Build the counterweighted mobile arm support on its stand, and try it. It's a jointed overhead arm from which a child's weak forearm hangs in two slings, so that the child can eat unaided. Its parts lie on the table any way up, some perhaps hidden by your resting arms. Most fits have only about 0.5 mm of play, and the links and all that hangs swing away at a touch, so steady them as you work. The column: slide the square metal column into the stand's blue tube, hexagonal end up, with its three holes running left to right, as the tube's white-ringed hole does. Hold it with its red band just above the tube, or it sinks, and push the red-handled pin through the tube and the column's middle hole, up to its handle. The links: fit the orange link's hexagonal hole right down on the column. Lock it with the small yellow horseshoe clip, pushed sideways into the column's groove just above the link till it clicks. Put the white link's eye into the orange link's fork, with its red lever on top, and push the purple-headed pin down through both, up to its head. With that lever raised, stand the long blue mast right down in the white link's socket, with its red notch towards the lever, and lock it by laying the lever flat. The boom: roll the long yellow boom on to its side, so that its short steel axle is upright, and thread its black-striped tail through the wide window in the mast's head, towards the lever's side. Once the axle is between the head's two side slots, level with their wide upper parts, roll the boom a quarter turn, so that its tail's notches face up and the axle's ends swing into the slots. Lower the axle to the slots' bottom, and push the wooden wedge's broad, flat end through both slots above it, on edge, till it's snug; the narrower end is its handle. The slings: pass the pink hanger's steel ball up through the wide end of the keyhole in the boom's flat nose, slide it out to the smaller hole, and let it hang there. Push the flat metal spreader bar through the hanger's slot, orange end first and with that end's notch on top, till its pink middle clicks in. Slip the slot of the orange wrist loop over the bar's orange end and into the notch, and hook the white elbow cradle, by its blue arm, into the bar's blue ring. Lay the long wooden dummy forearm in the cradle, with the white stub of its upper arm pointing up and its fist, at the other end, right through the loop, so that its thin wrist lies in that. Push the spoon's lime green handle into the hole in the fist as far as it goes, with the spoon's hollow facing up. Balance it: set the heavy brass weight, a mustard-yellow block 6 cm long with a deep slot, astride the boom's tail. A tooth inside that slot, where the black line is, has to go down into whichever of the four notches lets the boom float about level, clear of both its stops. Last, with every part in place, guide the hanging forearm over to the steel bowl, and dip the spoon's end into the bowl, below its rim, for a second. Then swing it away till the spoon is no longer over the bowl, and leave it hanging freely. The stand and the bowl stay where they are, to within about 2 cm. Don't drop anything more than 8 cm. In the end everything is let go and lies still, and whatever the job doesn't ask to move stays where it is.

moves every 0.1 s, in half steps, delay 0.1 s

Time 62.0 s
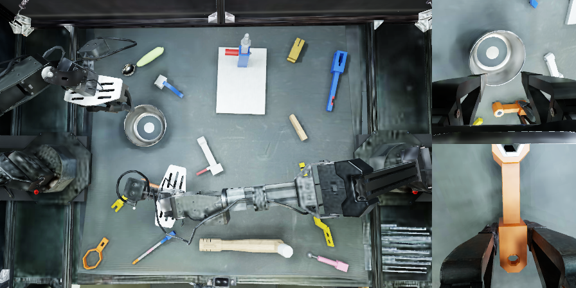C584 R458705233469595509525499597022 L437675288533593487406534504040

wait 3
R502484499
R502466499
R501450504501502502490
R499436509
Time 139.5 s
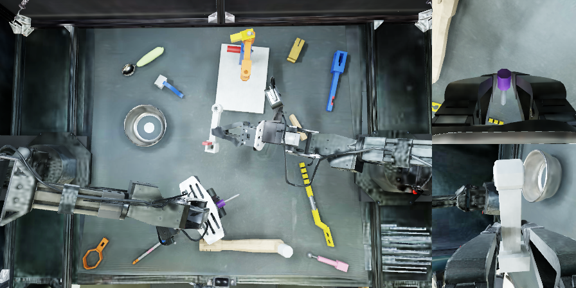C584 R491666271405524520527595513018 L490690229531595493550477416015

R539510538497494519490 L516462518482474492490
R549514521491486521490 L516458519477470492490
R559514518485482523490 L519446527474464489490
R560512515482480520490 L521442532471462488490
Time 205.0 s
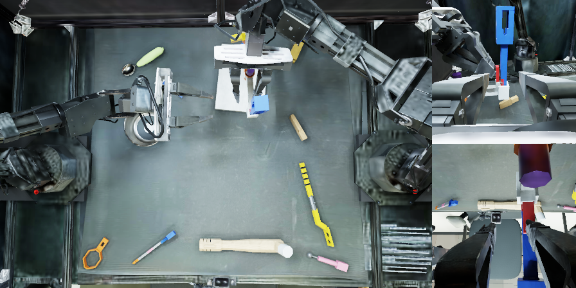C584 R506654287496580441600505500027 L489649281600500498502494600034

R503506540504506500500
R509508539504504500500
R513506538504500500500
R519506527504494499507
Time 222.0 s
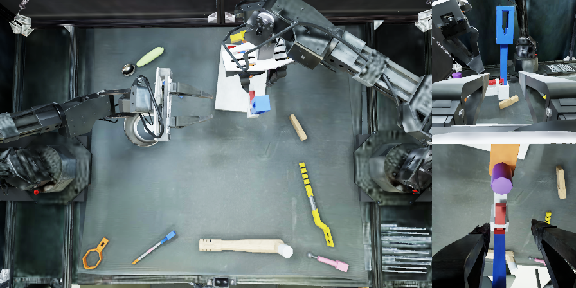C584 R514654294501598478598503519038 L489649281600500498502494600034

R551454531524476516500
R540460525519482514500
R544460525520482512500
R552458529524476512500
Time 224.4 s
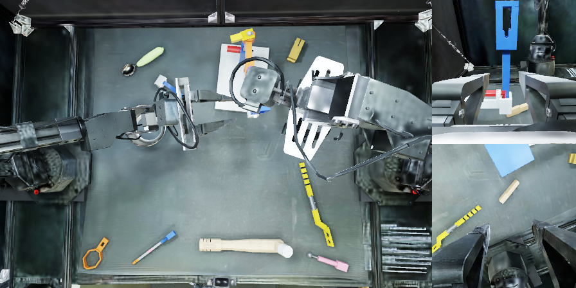C584 R530631271497599513532488594039 L502650280599500513487493599034

R492486436506470493500 L508498493
R494484431505466491500 L508498493
R495486439505470491500 L508498493
R498486436505470491500 L508496493
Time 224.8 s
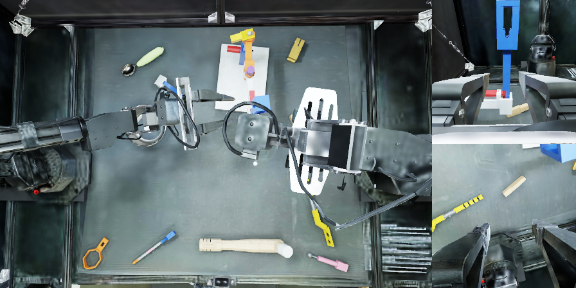C584 R530628260499599516513484598039 L502650280599500513487493599034

R501484433508466493500 L506496493
R502486441506472493500 L506496493
R505486436506470493500 L506496493
R510484432506466493500 L506496493
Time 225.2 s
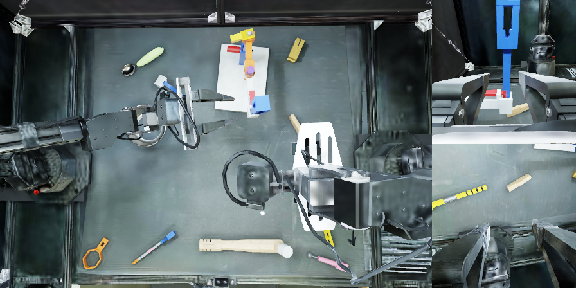C584 R532626250500598519494481598039 L502650280599500513487493599034

R507486441506472493500 L506496493
R512484437506470493500 L506496493
R517482433508466493500 L507496491
R516484442506470493500 L506496493
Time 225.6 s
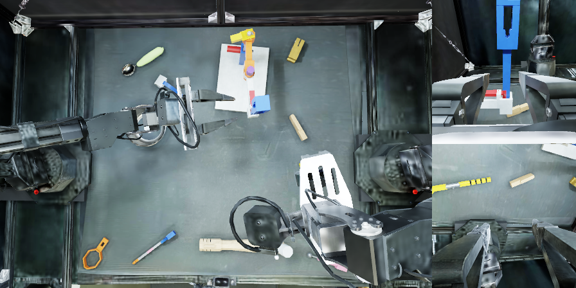C584 R534623240501597523476478595039 L502650280599500513487493599034

R518490437507468495500 L506496493
R519496434509464494500 L506496493
R514498447507472495500 L506496493
R506522450507472497500 L506496493
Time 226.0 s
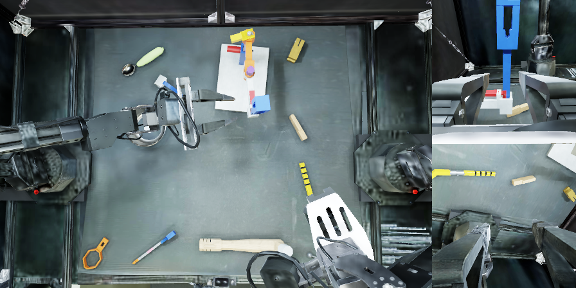C584 R539621230499596527456476587039 L502650280599500513487493599034

R498544456510468498500 L506496493
R499544460508472499500 L506496493
R501552465508472499500 L507496491
R499564470509472501500 L506496493
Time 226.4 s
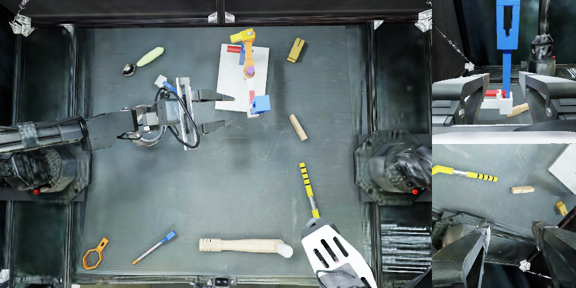C584 R539627224496595531442473577039 L502650280599500513487493599034

R499570470509470501500 L505496491
R505572470510468503500 L505498491
R510574470508466503500 L505498491
R511566474507468502500 L504498494
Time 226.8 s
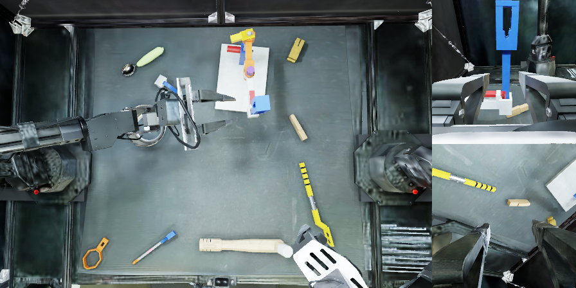C584 R539640219490593535430469564039 L502650280599500513487493599034

R514568475506468500500 L504498494
R517572478507468502500 L504498494
R518566480507470502500 L504498494
R522566480506466500500 L504498494
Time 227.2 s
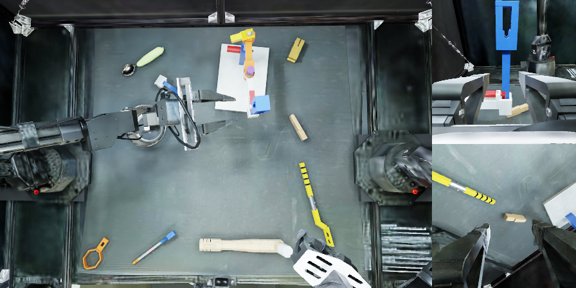C584 R542652216484592536419467549039 L502650280599500513487493599034

R528570483506466500500 L504498494
R526562485504468500500 L502500495
R529564486506468498500
R532568489506466498500
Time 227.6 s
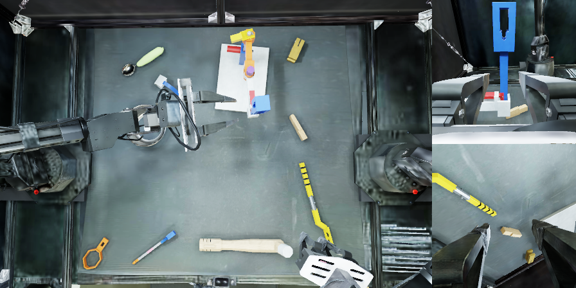C584 R546664214478591535411466532039 L503649279599500512488493599034

R531562492506468498500
R534562493504468499500
R538566498506466498500
R536558499506468498500
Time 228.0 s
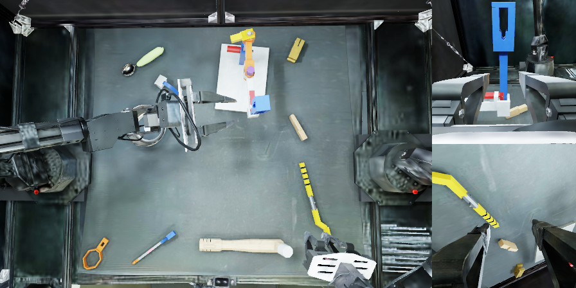C584 R551675214473591533407467514039 L503649279599500512488493599034

R537556500503468497500
R536552505503470497500
R535548506503474497500
R529540503503478497500
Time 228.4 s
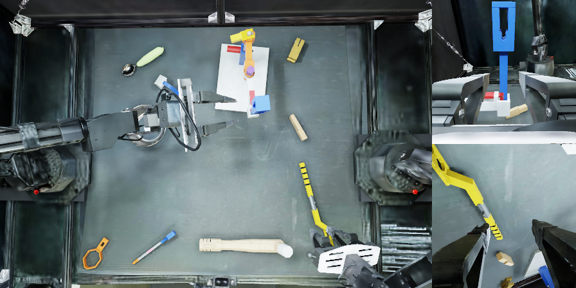C584 R557685215469591529405469497039 L503649279599500512488493599034

R524532506503482497500
R521526505503484497500
R517522506503488497500
R517520504504490499500
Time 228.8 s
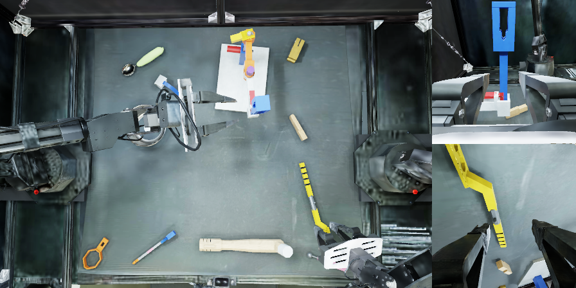C584 R560690216468591526405470487039 L503649279599500512488493599034

R514518503504490499500
R514516503504490499500
R512514502501492497500
R510512503502492499500
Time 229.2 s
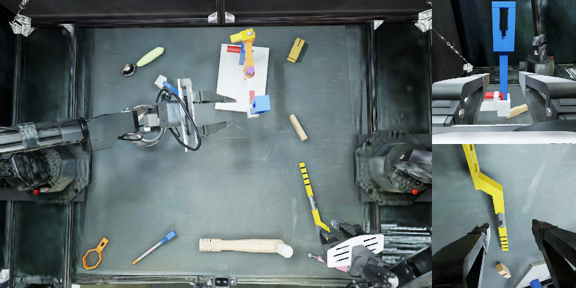C584 R562692216467591526406471482039 L503649279599500512488493599034

R510512504502492499500
R510510503502494499500
R507506502
R504504500
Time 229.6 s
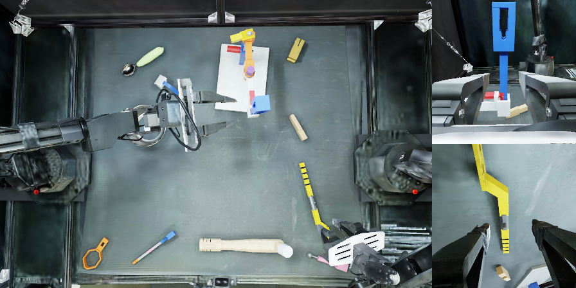C584 R563693217467591524406471480039 L503649279599500512488493599034

R503504501
R503504501
R503504501
R503504501
R503504501
R503504501
R503504501
R503504501
R503504501
R503502501
R503502501
R499522503 L520502501
R493536505 L534500504503500501500
R493540505 L536506505
R493538509 L532506505
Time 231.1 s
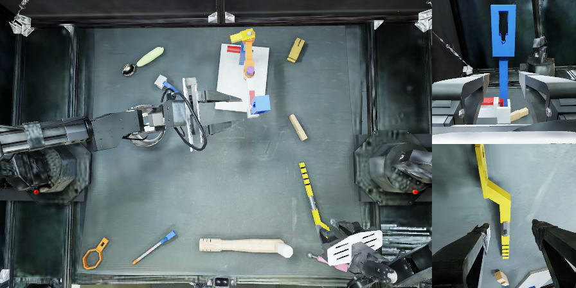C584 R563696216466591524407471478039 L506648279599499512488492599034

R493534509 L528506506
R493530509 L525506503
R496524510 L520506503
R497518510 L514506503
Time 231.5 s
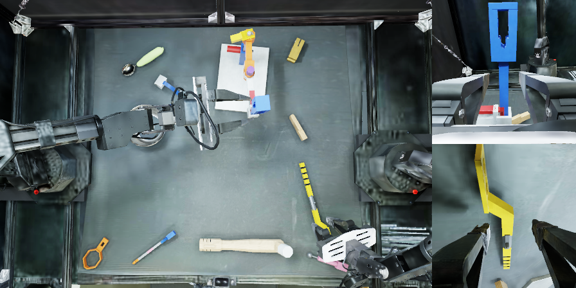C584 R562701217466591523407471478039 L511649280599500512488492599034

R497518510 L514504503
R497518510 L515506505
R497520510 L516506502
R497516510 L512504502
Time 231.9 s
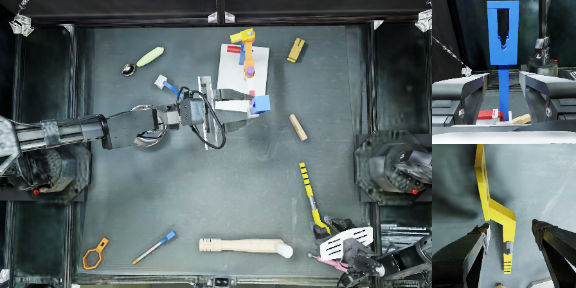C584 R561703217466591523407471478039 L513649280599500512488492599034

R499510509 L507504502
R500508511 L505504502
R500506511 L503504501
R501506508 L501506502
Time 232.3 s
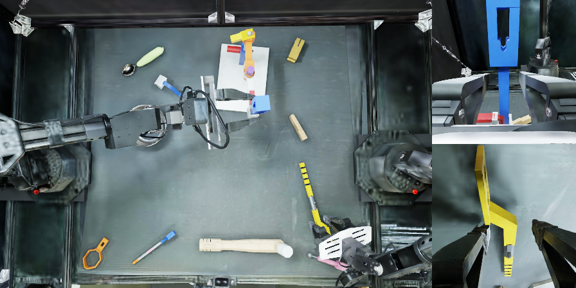C584 R561704217466591523407471477039 L515649280599500512488492599034

R501506508 L500504500
R501506508 L500504500
R501506508 L500504500
R501506508 L501504502
R501506508 L501504502
R498504505 L500504500
L501504502
L500504500
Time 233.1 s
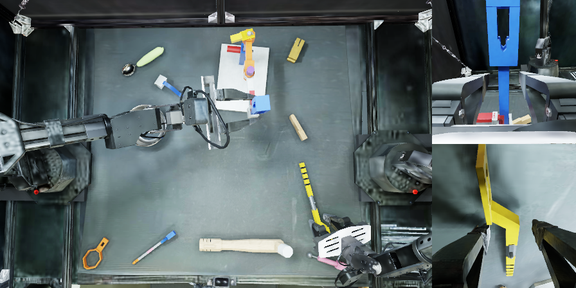C584 R561705218467591525407472478039 L515649280599500512488492599034

L501504502
L500504500
R500498500498502501461 L500504500500500500465
R500498500498500501461 L500504500500500500465
R500500500500500500475 L501504502500500500480
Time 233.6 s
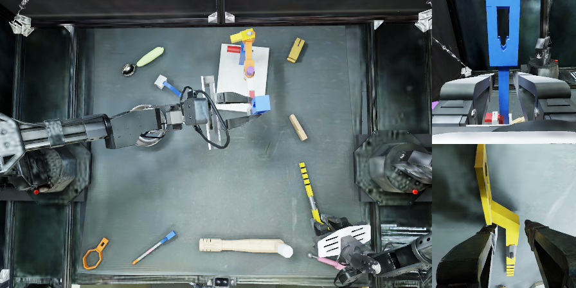C584 R561705218467591525407472479019 L515649280599500512488492599016

R500500500500500500487 L500504500500500500489
R502498499500500500488 L500504500500500500489
R500498500500500500488 L500504500500500500489
L500504500
L500504500
L500506500
hold
L500504500
L500504500
L498504501
L500504500
L498504501
L500504500
L499504498
L500504500
L500504500
R500482500 L500504500
R500464500 L500504500
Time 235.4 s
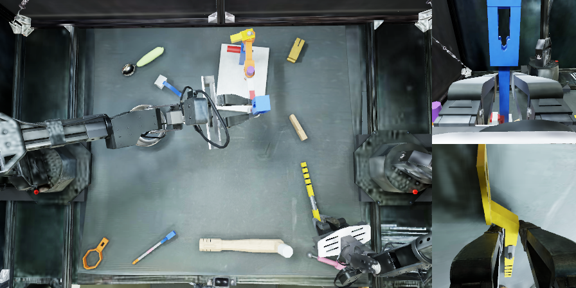C584 R561705218467591525406472479013 L515649280599499512488492599011

R495450498
R488444492 L498504501
R471442486503504501490 L496502500501506502490
R455440484504506500490 L491498499500510500490
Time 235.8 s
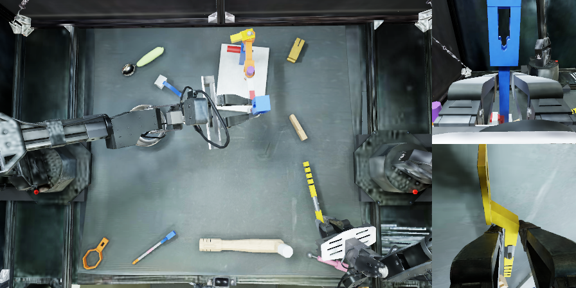C584 R560697218467591525406472478013 L515649280599499512488492599011

R455452485504506500490 L491498499499510498490
R450454488506506500490 L490498497500508500490
R444452488508504499490 L488500496500510500490
R437448486510506498490 L486500497500510500490
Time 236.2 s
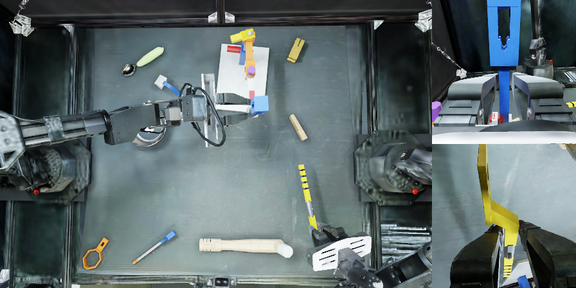C584 R552688216468590529406473480013 L514649280600499506494492599011

R451462489506506500490 L486500497500508500490
R452460493506506498490 L488498498
R445454496507504497490 L490498497
R437446499507506497490 L491498499
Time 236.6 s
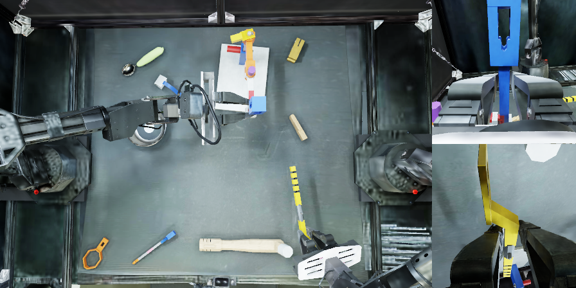C584 R543680215470589534405475482013 L513649280600499502498492600011

R452460498506506498490 L491498499498502501490
R453456501506506498490 L490498497
R448450505505506496490 L491498499
R440440511506508493490 L492498501
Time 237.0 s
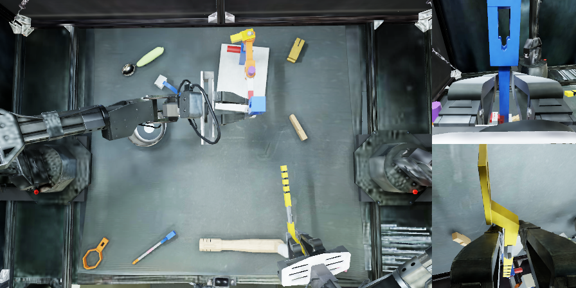C584 R535672215473588539404478484013 L513649280600499501499492600011

R454456509505508496490 L493498498
R458454512503508497490 L493498498
R454448514504506494490 L493498498
R446438521503508492490 L494498500
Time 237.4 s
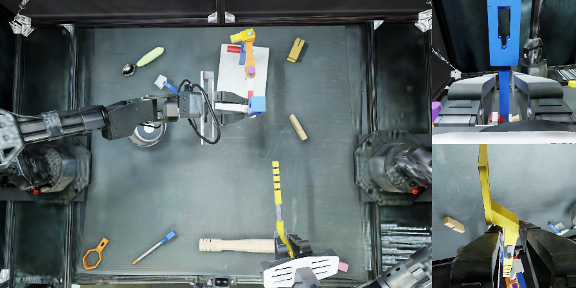C584 R527663217479588543402483487012 L513649280600499501499492600011

R462456517502506495490 L494498500
R465454520502506495490 L493498498
R462448524502506493490 L494498500
R457438532501508491490 L494498500
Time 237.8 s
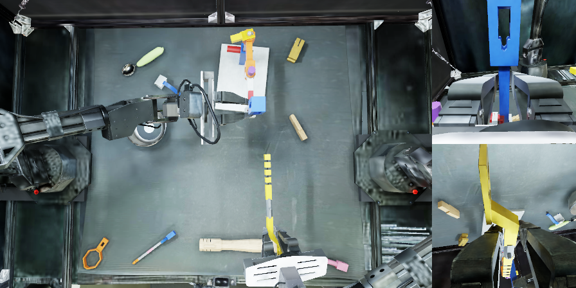C584 R520655221485588545401488490012 L513649280600499501499492600011

R461442537501508491490 L494498500
R469448536499508492490 L494498500
R477456529497506493490 L494498500
R482464524498504494490 L493500498
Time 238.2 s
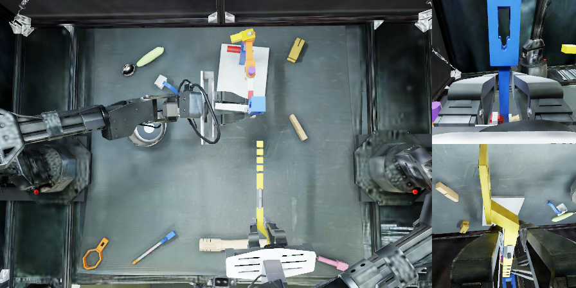C584 R514646227493588546400494495012 L513649280600499501499492600011

R488476513 L496498500
R490482513
R492484512500500500490
R493484516
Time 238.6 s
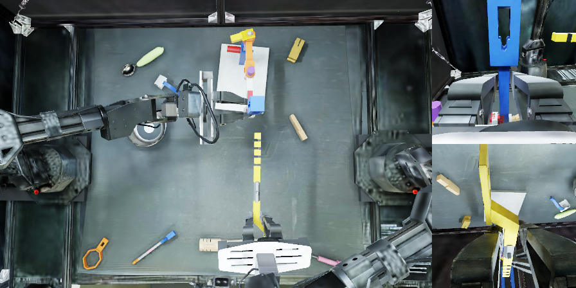C584 R512642230496589546400497496012 L512649280600500501499492600011

R494486517500502500490
R493486516
R494486511
R494490511
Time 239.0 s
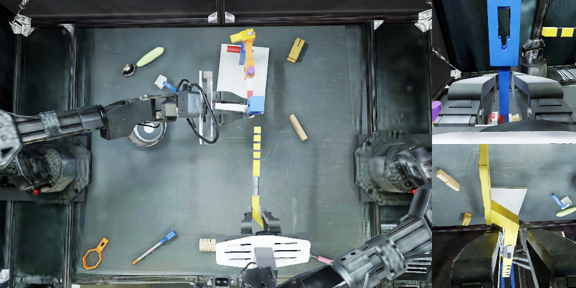C584 R511641233497589546400498497012 L512649280600500501499492600011

R494492513
R497492508
R498492505
R498492501
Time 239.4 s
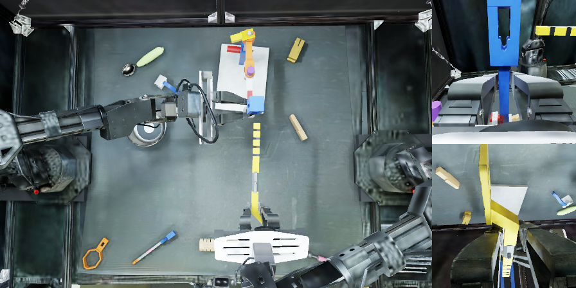C584 R511640235497589546400498498012 L512649280600500501499492600011

R498492501
R498492501
R498492501
R498492501
R498492501
R497494499
R500494500
R500496500
hold
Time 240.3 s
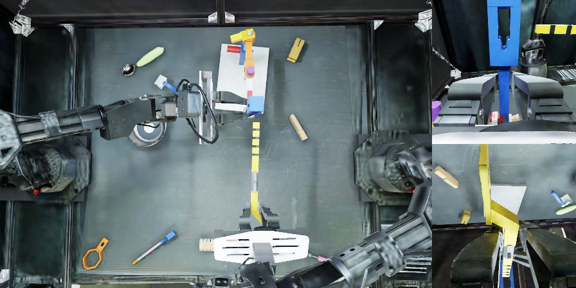C584 R511640235497589546400498497012 L512649280600500501499492600011

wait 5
R502496506
R504496509498498501490
R504496516
R505502517499498498490
R506506515499496498490
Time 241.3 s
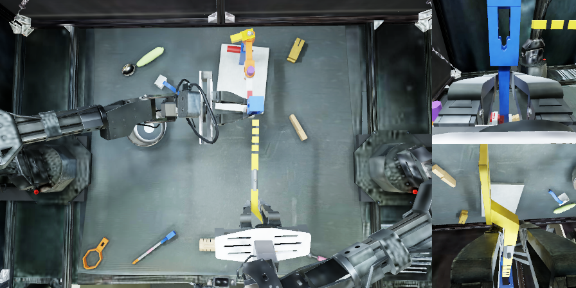C584 R511638236495589545400496496012 L512649280600500501499492600011

R507508512
R506506509
R504506505
R505508502
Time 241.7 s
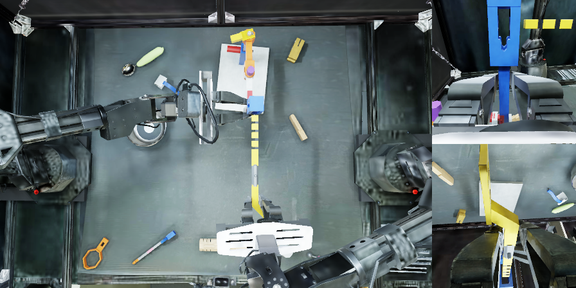C584 R511638238494589544400496495012 L512649280600500501499492600011

R504508500
R504510500
R504508500
R504508500
R504508500
R504508500
R504508500
R503508501
R503504501
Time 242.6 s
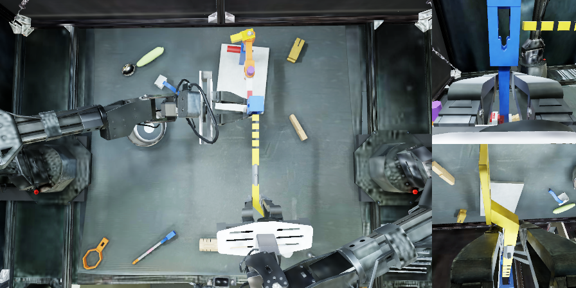C584 R511639238494589544400496495012 L512649280600500501499492600011

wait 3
R498502501
R497504503
R498502505
R497504510
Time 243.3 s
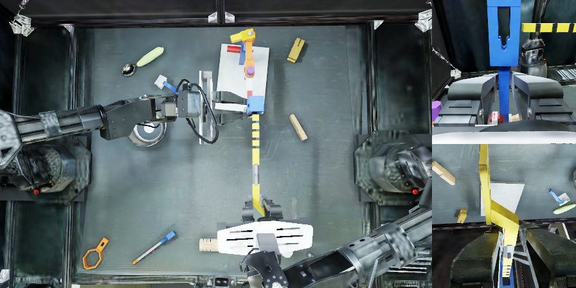C584 R511639238495589544400497495012 L512649280600500501499492600011

R498504512
R500502515
R501500513
R501500513
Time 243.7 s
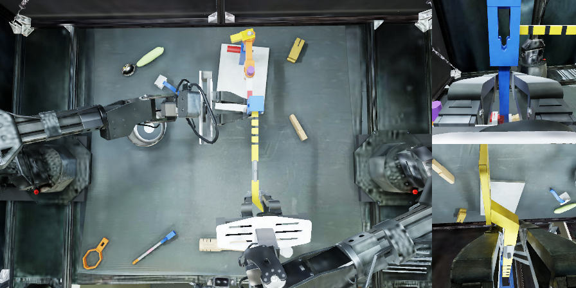C584 R511639240495589544400497495012 L512649280600500501499492600011

R499500509
R500502504
hold
hold
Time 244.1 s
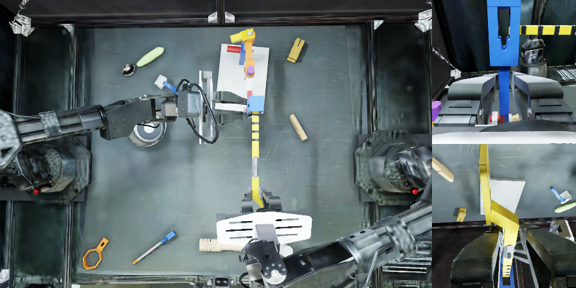C584 R511639242495590544400497495012 L512649280600500501499492600011

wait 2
R500498515
R498498529
R500496539
R499496541
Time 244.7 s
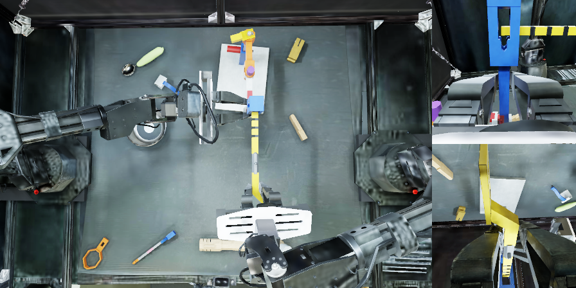C584 R511639245495590544400497494012 L512649280600500501499492600011

R499496541
R499496541
R500498539
R499496541
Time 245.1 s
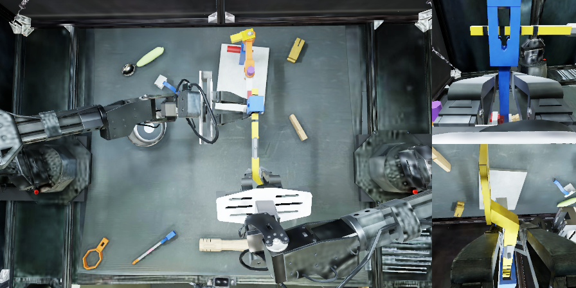C584 R511638252495590544400497494012 L512649280600500501499492600011

R501498540
R499498541
R499496541
R498496539
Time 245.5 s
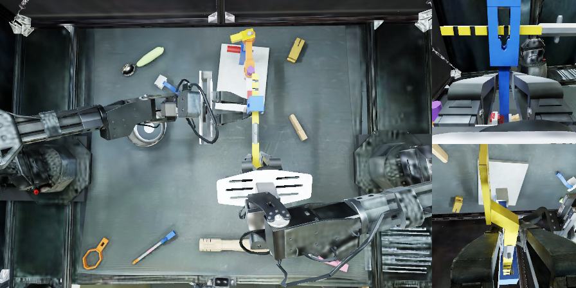C584 R511637259495590544400497494012 L512649280600500501499492600011

R498498539
R500500537
R500500526
R500498522
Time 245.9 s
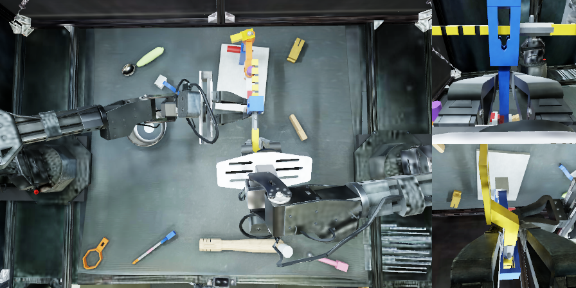C584 R511637265495590544400497495012 L512649280600500501499492600011

R498500518
R498500518
R498502518
R498500518
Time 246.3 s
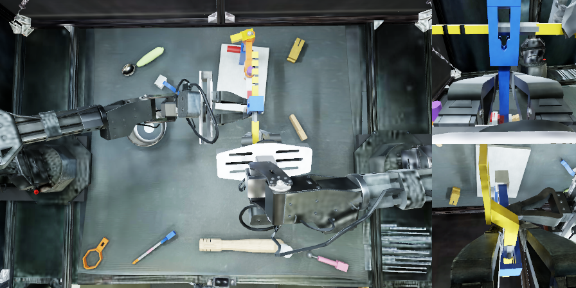C584 R511636269495590544400497495012 L512649280600500501499492600011

R498500518
R500500515
R498500507
hold
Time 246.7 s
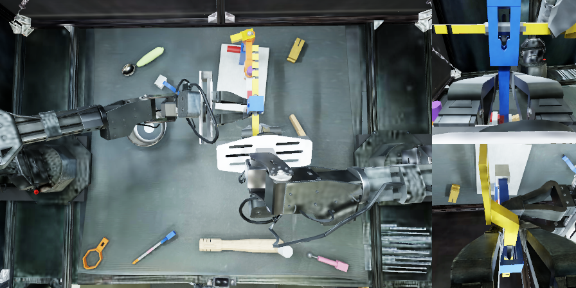C584 R511636271495590544400497495012 L512649280600500501499492600011

hold
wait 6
R498500501503500512490
R496496500501498525490
R497494499501498534490
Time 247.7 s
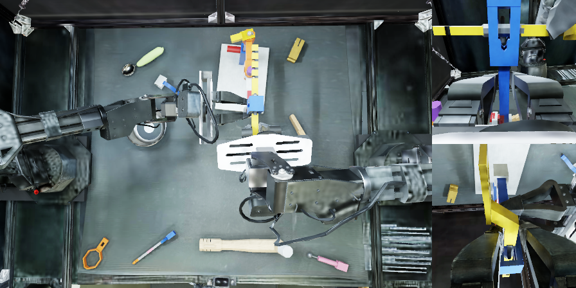C584 R511637272492589544400493495012 L512649280600500501499492600011

R497492497501498536490
R499494496501496536490
R496496495501496536490
R495498493501496536490
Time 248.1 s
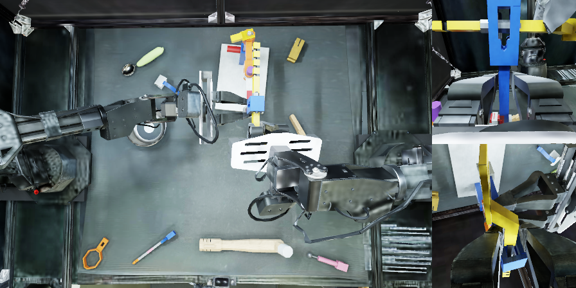C584 R512636272473585544404473494012 L512649280600500501499492600012

R493498494500494537490
R493498494500494537490
R491498495500496539490
R491498495500496539490
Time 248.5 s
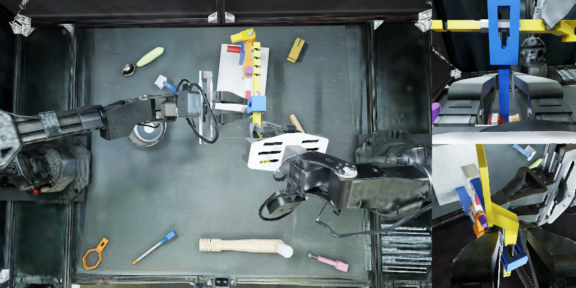C584 R512636273455578544412453492013 L512649280600500501499492600011

R491498493502494538490
R491500493501494536490
R491500495500494537490
R490500496500494537490
